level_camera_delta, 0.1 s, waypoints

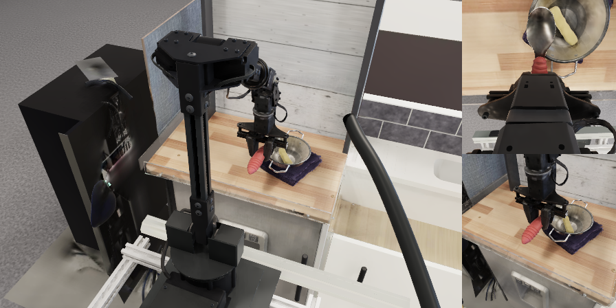R 55 497 591, 0 100 -3, 91 -1 -40, 21. Camera 567, -1 65 76, 100 1 0

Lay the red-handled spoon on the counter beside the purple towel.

R522497494504505500479
